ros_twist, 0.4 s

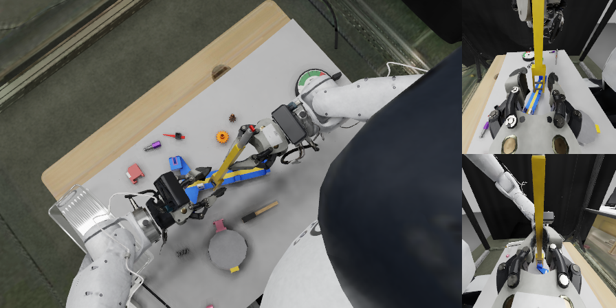R 289 5 311, 9 96 25, 100 -9 0, 12. L 294 44 199, -9 -99 -11, -100 9 0, 38. Camera 189 84 1082, 14 -12 -98, -63 -78 0

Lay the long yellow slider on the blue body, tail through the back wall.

right_twist: {linear: {x: 0.001, y: 0.000, z: 0.002}, angular: {x: 0.00, y: 0.00, z: 0.00}}
right_gripper: {position: 0.000}
left_twist: {linear: {x: 0.001, y: 0.000, z: 0.000}, angular: {x: 0.01, y: 0.02, z: -0.02}}
left_gripper: {position: 0.000}
